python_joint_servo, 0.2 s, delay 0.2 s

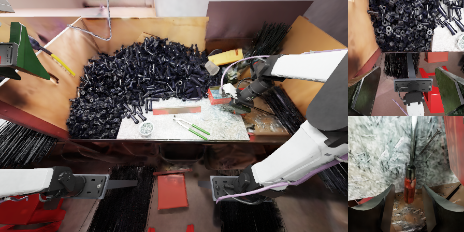R joints -13 109 76 -56 -15 -90, 342 -380 41, 8 24 -97, 98 -22 2, 43. L joints 10 85 110 -88 6 10, 272 348 309, 46 -3 -89, -2 -100 2, 87. Camera 20 -63 505, 52 1 -86, 1 -100 -1
right.servo_j([-0.227, 1.904, 1.328, -0.977, -0.258, -1.578])
right.gripper.move(0.043)
left.servo_j([0.183, 1.490, 1.925, -1.536, 0.110, 0.168])
left.gripper.move(0.087)

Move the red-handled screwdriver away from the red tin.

right.servo_j([-0.227, 1.949, 1.344, -0.973, -0.256, -1.577])
right.gripper.move(0.042)
